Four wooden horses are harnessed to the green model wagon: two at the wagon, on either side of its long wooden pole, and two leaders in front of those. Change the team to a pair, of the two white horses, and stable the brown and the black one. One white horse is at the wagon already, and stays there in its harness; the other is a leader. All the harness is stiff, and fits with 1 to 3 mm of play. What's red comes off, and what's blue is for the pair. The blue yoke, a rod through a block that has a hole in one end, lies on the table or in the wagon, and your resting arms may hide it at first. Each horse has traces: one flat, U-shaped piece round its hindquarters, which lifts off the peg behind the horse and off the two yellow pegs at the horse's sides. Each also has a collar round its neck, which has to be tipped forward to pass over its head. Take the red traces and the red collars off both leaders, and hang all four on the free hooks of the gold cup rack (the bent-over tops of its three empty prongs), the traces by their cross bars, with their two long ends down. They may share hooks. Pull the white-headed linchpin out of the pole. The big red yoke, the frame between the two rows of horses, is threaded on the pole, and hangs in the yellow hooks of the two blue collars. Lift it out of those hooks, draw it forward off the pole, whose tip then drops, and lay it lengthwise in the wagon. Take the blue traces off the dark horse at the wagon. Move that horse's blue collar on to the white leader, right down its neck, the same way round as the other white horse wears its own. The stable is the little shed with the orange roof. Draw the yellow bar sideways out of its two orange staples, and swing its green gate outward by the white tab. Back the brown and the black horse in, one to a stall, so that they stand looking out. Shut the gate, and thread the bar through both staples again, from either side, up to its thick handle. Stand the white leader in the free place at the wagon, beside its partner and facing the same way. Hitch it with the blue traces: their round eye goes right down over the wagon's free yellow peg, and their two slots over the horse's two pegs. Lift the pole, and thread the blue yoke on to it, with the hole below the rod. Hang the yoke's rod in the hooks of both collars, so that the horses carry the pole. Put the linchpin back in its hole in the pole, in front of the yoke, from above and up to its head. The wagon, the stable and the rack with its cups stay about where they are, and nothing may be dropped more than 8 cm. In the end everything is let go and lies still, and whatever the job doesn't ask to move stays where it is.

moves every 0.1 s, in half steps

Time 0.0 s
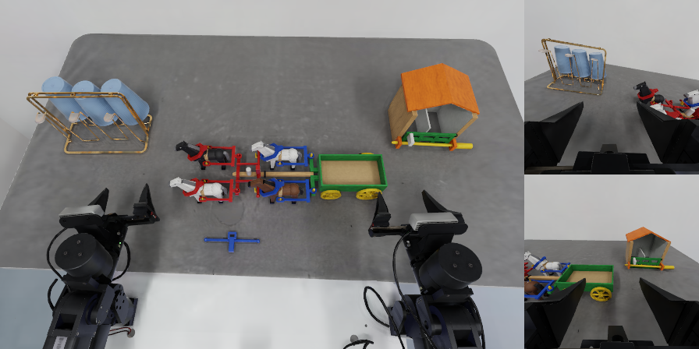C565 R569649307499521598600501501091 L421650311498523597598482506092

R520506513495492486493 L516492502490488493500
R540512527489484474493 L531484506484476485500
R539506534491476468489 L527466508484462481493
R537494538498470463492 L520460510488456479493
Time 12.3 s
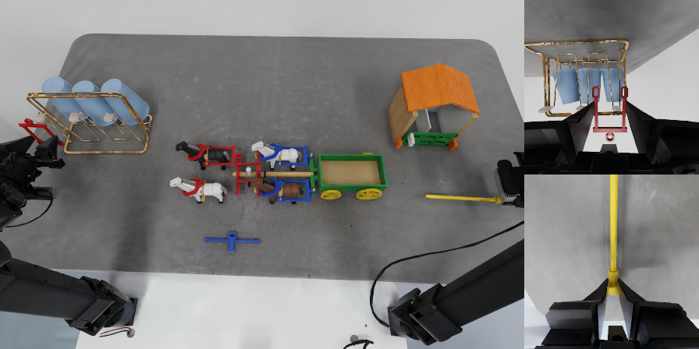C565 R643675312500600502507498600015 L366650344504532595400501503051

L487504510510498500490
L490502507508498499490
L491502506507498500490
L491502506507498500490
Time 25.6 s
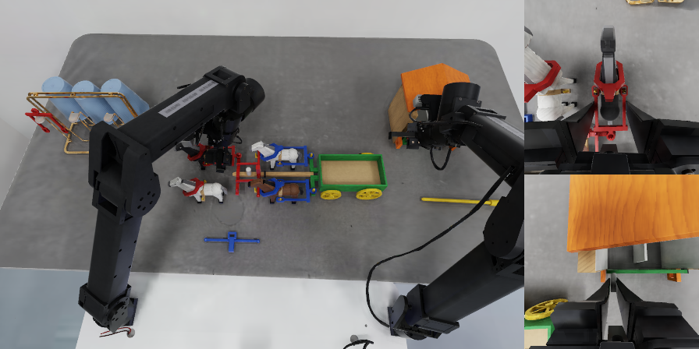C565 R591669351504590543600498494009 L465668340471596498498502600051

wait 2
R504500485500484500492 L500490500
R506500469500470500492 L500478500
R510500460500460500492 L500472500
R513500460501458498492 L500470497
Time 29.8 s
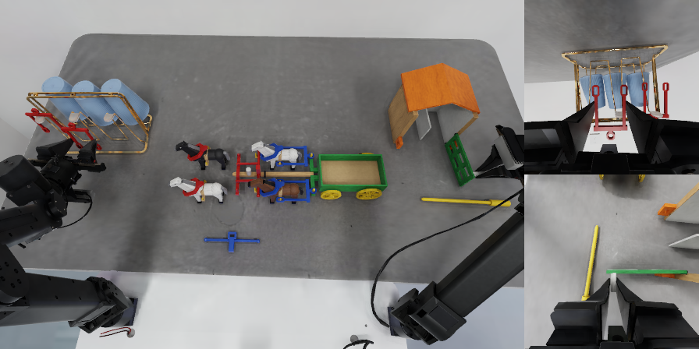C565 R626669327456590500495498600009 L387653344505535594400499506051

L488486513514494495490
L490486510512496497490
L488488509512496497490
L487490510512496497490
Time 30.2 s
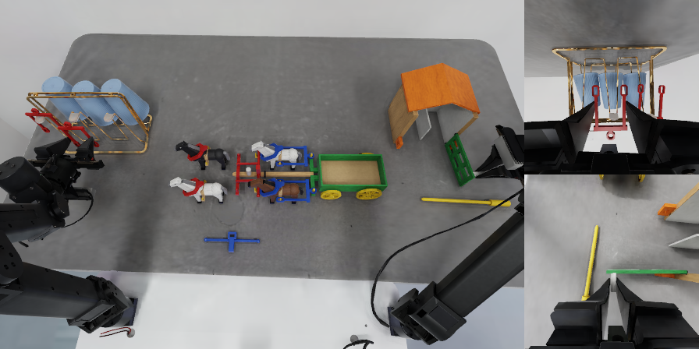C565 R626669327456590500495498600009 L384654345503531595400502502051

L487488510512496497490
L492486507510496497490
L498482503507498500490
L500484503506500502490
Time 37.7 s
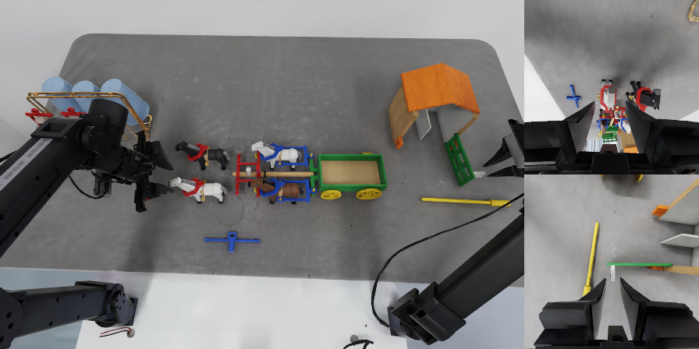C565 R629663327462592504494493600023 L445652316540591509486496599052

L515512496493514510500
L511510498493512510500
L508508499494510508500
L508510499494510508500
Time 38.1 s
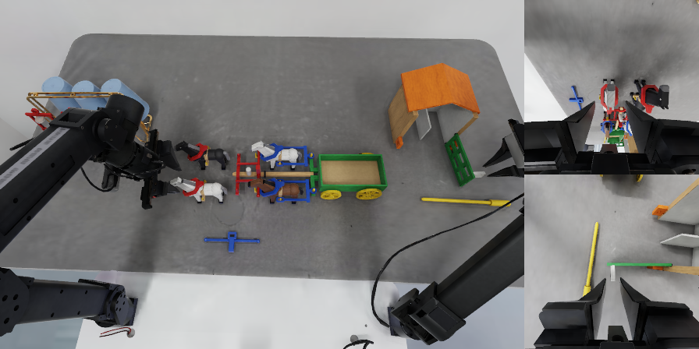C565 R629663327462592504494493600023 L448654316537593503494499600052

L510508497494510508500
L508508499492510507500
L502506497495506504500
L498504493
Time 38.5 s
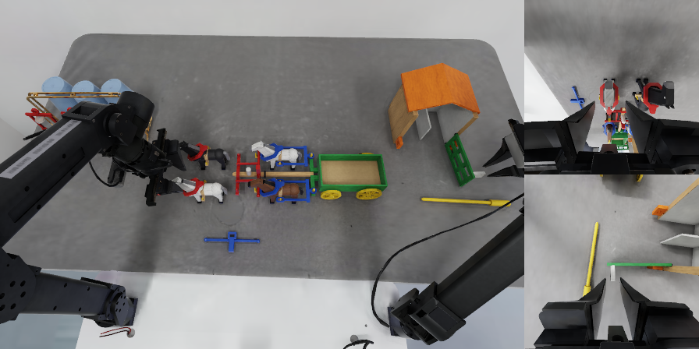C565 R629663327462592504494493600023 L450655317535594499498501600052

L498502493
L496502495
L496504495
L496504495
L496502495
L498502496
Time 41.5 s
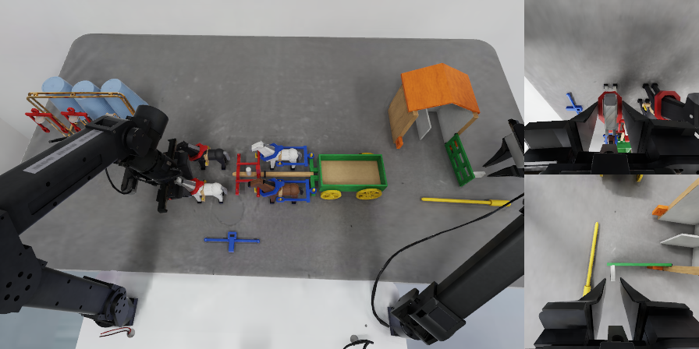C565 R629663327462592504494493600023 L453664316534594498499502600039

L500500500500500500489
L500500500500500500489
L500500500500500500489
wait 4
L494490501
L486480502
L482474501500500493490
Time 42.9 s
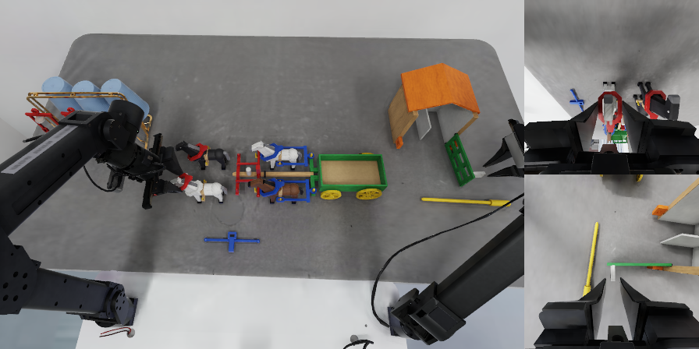C565 R629663327462592504494493600023 L448659317546589499498503600039

L501488496500504467490
L501490496500502467490
L502492497500502467490
L502492497501504466490
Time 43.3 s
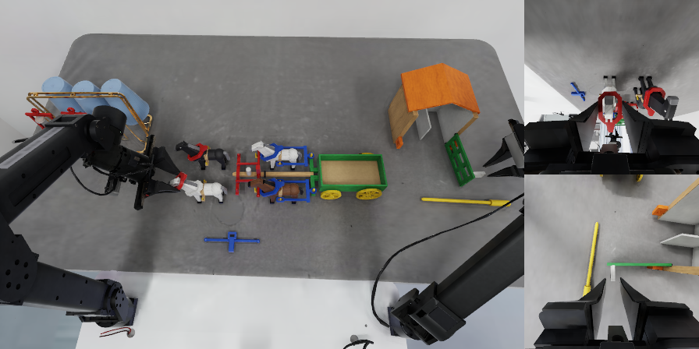C565 R629663327462592504494493600023 L447658317562578498499503600039

L502490497501504466490
L502492497501502466490
L505492496501502466490
L504494498501502466490
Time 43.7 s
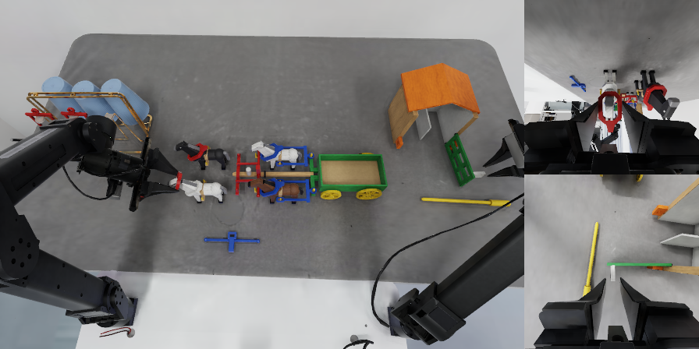C565 R629663327462592504494493600023 L447658317576564498500504600039

L501494498501502466490
L500494497501502466490
L500494497501502466490
L497496498502500467490
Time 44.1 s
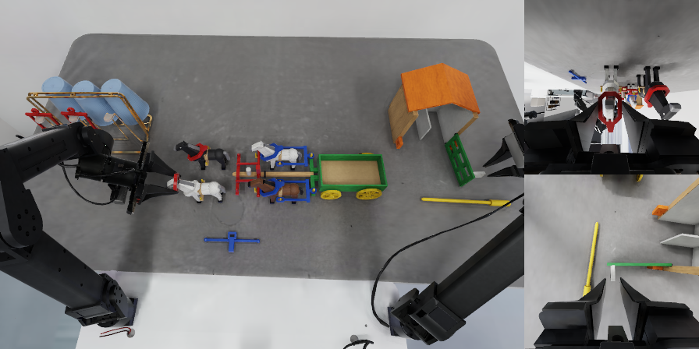C565 R629663327462592504494493600023 L446659316588548496502505600039

L493496500502500467490
L484496501504500475490
L476494502503500482490
L470490503503498490490
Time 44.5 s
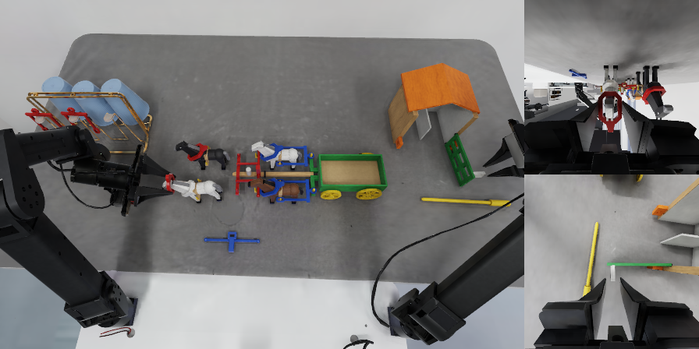C565 R629663327462592504494493600023 L442660317593537496502504600039

L468490499502498494490
L480490497500500500490
L490490497
L496478499499500512490
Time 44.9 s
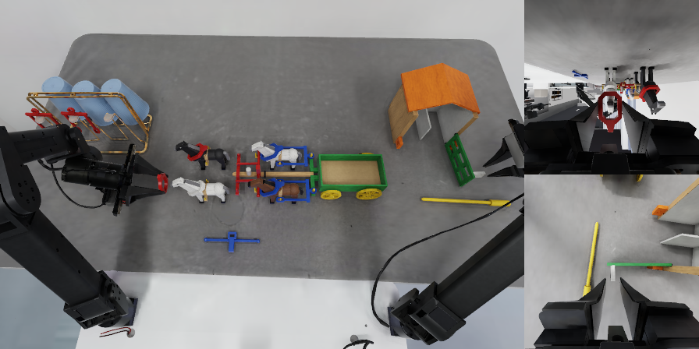C565 R629663327462592504494493600023 L439659316592539496503503600039

L496466499499498522490
L497460500498496529490
L498464499497496530490
L492468501498496529490
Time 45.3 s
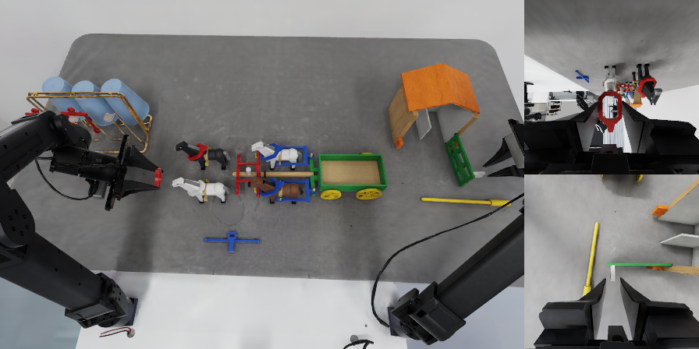C565 R629663327462592504494493600023 L438652316583556498502501600039

L488470503501494528490
L476478509508488526490
L464484515515484524490
L448494523524480521490
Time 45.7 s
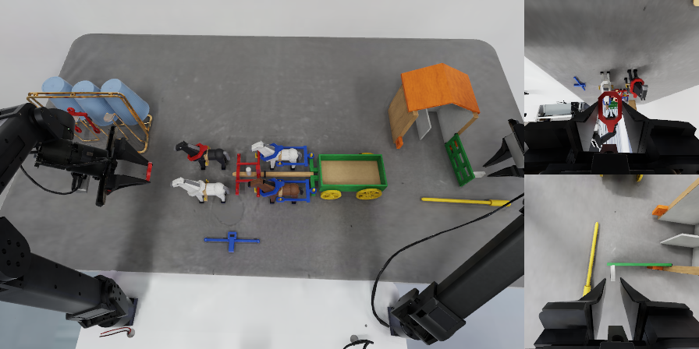C565 R629663327462592504494493600023 L432648318572569508495494600039

L441498525530478520490
L440498527533478520490
L440496530533478520490
L439496531533478520490
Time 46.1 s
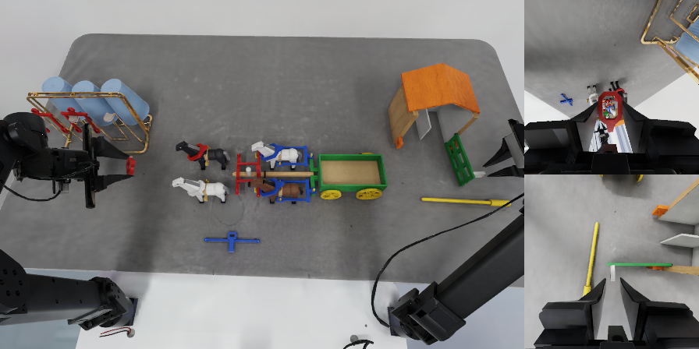C565 R629663327462592504494493600023 L421648323559574532483473595039

L436496532534478521490
L436496532536478522490
L436494532536480522490
L435492533536480522490
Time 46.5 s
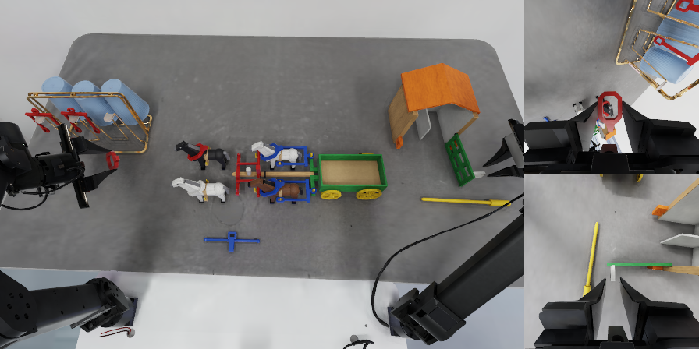C565 R629663327462592504494493600023 L409648327543572554475452584039

L434490535536478522490
L434488535538478523490
L432486534539478524490
L432484534539480524490
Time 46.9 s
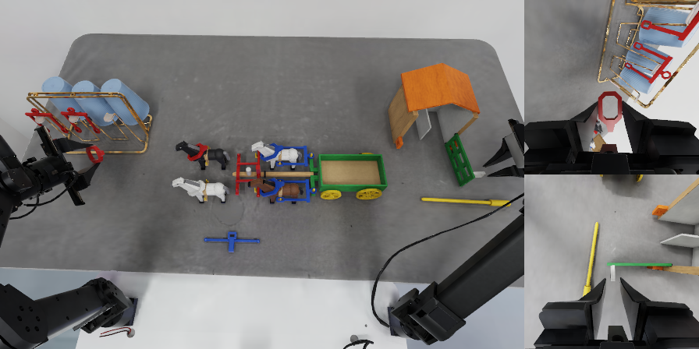C565 R629663327462592504494493600023 L398649332525564573472433568039

L432482534539480524490
L432480534539480524490
L432480534538478526490
L430478533538478526490
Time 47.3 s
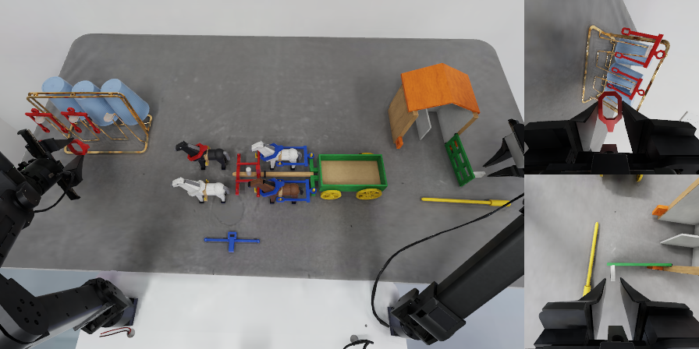C565 R629663327462592504494493600023 L386649337505550587474417549039

L430476533541478526490
L432474531542480527490
L433472529541480528490
L456472519527486520490
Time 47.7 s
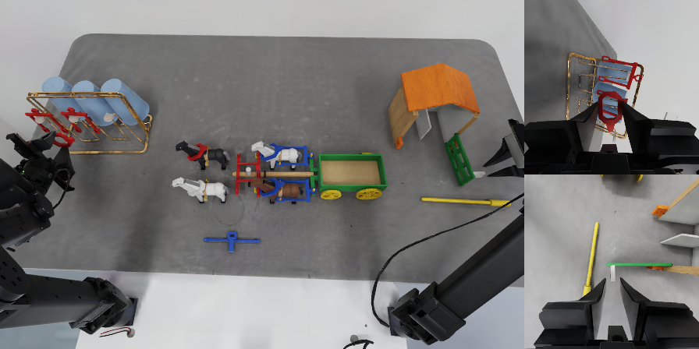C565 R629663327462592504494493600023 L374648342488531594481406528039

L461472516526488519490
L461478516525488516490
L462482514525488516490
L476478509519492514490
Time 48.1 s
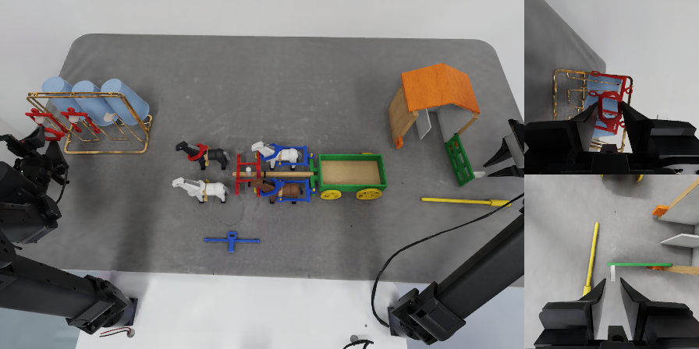C565 R629663327462592504494493600023 L368647345479518596486402515039

L481480506516494512490
L481484506514494511490
L481486506514494511490
L482482507514494511490
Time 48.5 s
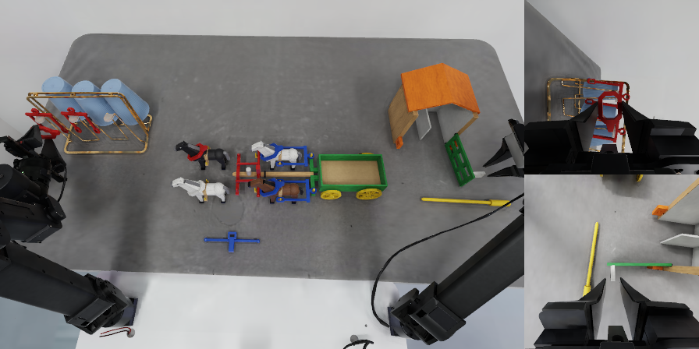C565 R629663327462592504494493600023 L364647346474511596490401509039

L482482507513496512490
L484482505512496511490
L484484505513496510490
L489486504511496508490
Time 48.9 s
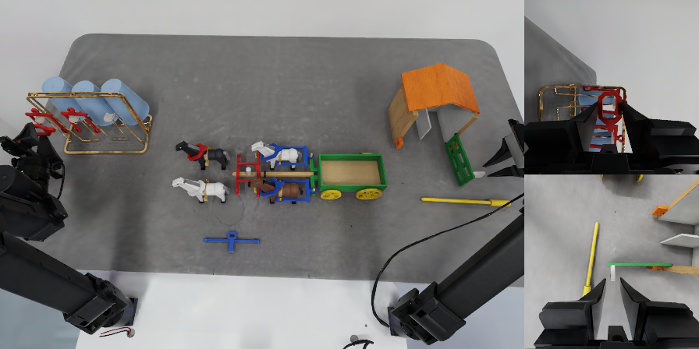C565 R629663327462592504494493600023 L361646347471505595493400503039

L494486501507498508490
L500486500504500505490
L502488501504502505490
L502490501
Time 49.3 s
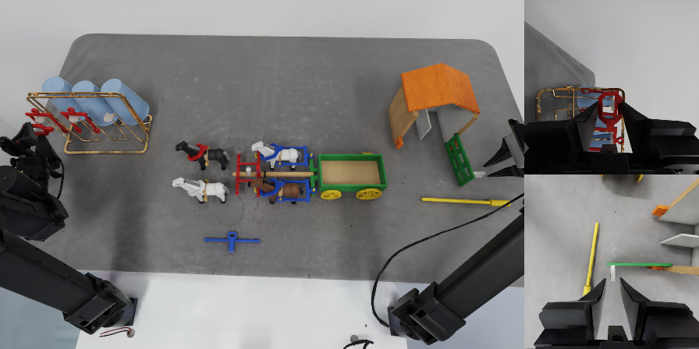C565 R629663327462592504494493600023 L361645347470503595494400502039

L502490501
L503494500
hold
hold
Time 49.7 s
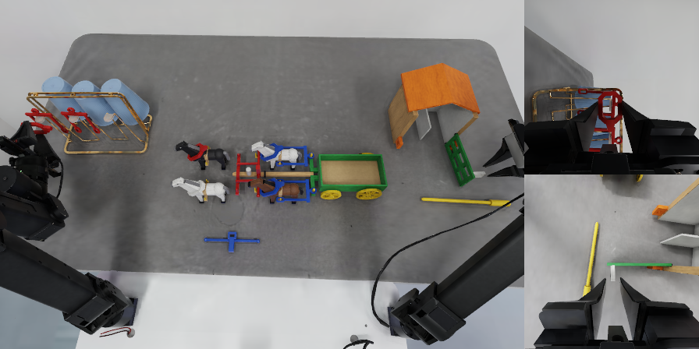C565 R629663327462592504494493600023 L361644347470501595496400500039

hold
hold
L502502511
L503504520
L504502518
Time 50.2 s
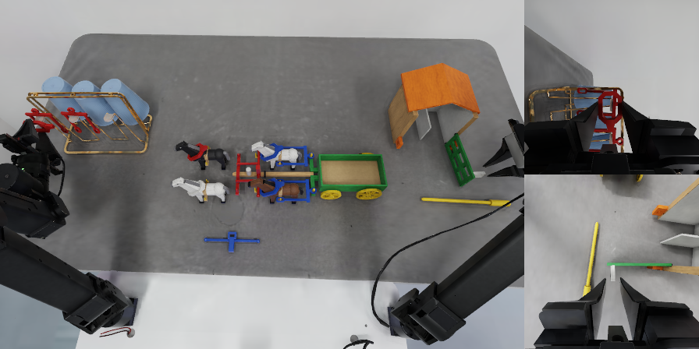C565 R629663327462592504494493600023 L361645349471501596497400500039

L501502516
L500502517
L500504520
L499502514
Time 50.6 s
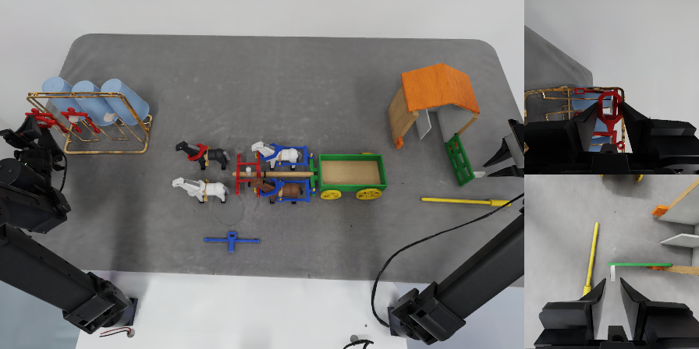C565 R629663327462592504494493600023 L361645352471501596497400500039

L498504509
L500504507
L501510506
L501512506
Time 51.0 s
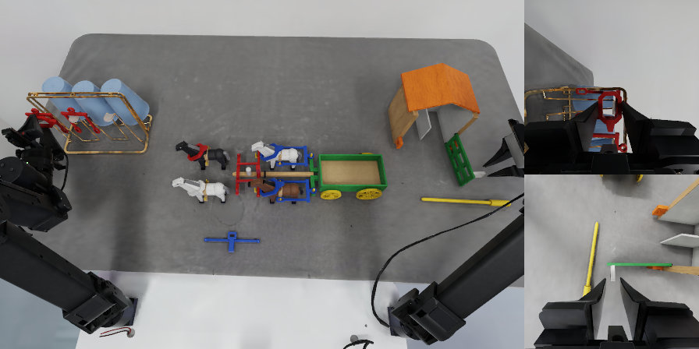C565 R629663327462592504494493600023 L361646353471502596496400501039

L499508504
hold
hold
hold
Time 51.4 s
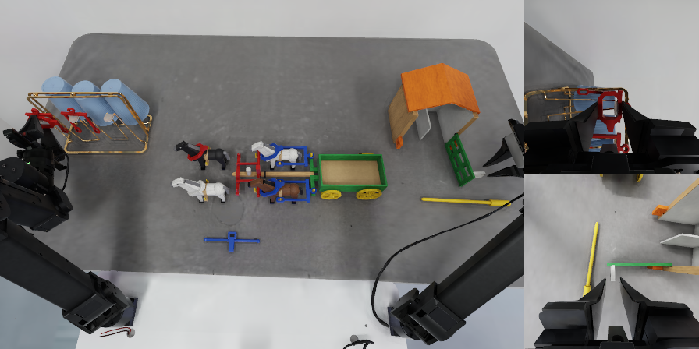C565 R629663327462592504494493600023 L361647353471501596497400500039

L502500501500500500518
L502500501500500500518
L502500501500500500513
hold
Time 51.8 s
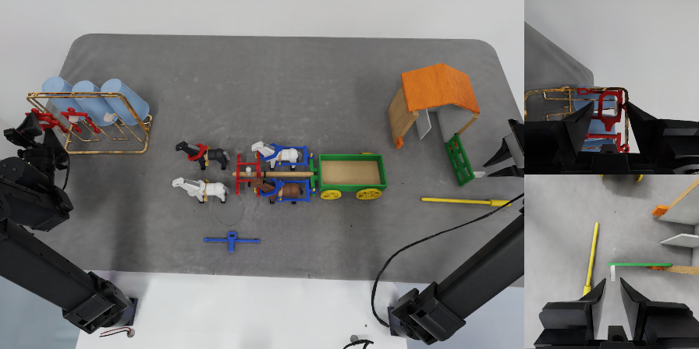C565 R629663327462592504494493600023 L361647353471501596497400500055

hold
hold
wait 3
L503502490
L506502479
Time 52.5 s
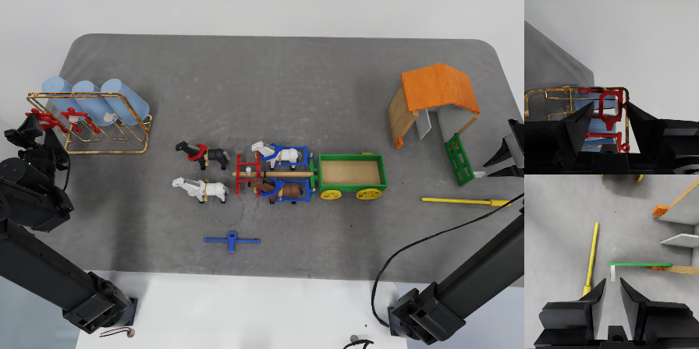C565 R629663327462592504494493600023 L362647352470502595496400501055

L507500470
L507494468
L506494465
L504494461499502502500
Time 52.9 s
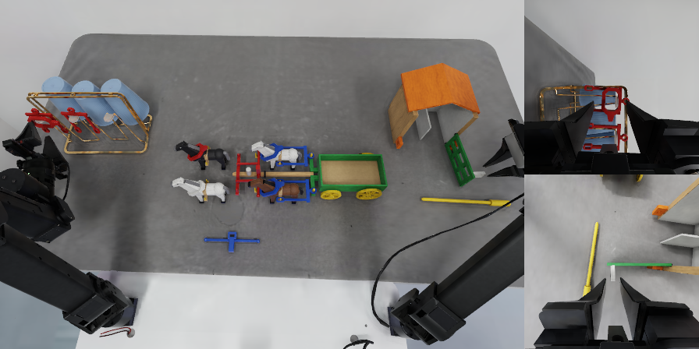C565 R629663327462592504494493600023 L362647346469502595496400501055

L509488472496502505500
L512488484494504505500
L530478493482508511500
L546470495470510520500
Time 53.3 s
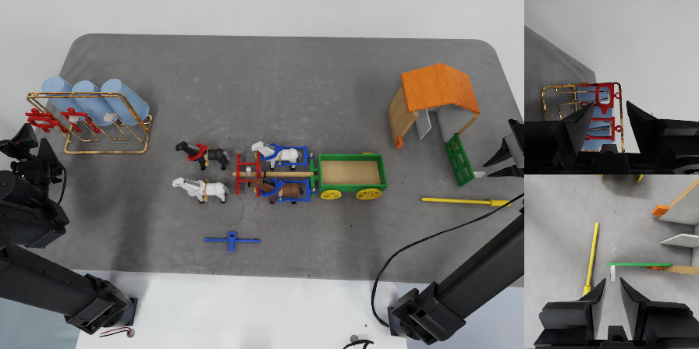C565 R629663327462592504494493600023 L366642343471506596503400507055

L554474498465514524500
L551490498462514524500
L550494497464516525500
L548492496465516526500
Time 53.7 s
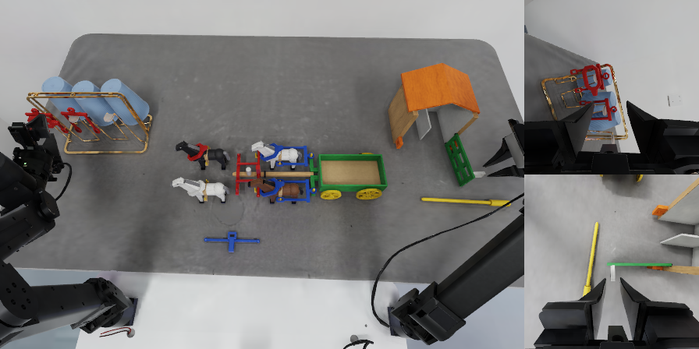C565 R629663327462592504494493600023 L376636343480521596521406526055

L545494496465516526500
L545494496467518528500
L544496495468520529500
L542496494468520529500
